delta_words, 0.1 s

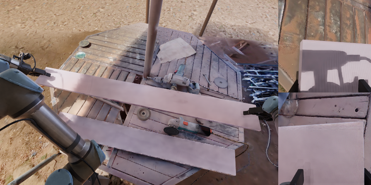R 632 750 315, -39 89 25, 89 43 -16, 88. L -643 760 619, 52 82 24, 85 -46 -27, 88. Camera 901, 0 84 54, 100 0 0

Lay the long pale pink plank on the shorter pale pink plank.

R left 3 up 7 near 42 tipleft 1 L right 5 up 9 near 48 tipaway 0 close 1
